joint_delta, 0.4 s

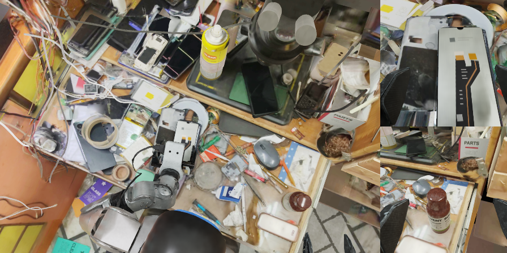R joints 17 -15 -72 -38 20 47 83, 163 -288 135, 90 35 -26, 35 -93 -5, 82. L joints 1 32 -34 -45 -54 34 76, 239 129 4, 80 19 -57, 22 -97 -2, 82. Camera 95 25 914, 23 10 -97, 41 -91 0

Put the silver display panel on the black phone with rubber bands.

L498482465476485498553500
